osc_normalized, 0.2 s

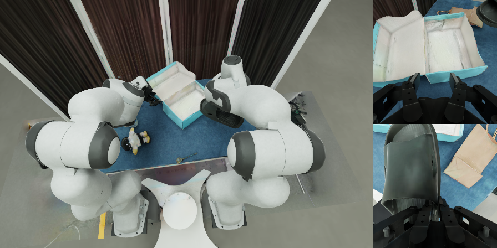R 436 -295 228, -2 -11 -99, 68 -73 6, 8. L 525 91 218, 35 -53 -77, -87 -49 -5, 52. Camera -137 -40 1133, 47 -3 -88, -7 -100 -1

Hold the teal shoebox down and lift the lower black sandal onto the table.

[-0.035, -0.073, -0.172, 0.093, 0.016, 0.215, 1.00, -0.029, 0.187, 0.040, 0.182, 0.098, -0.063, -0.50]
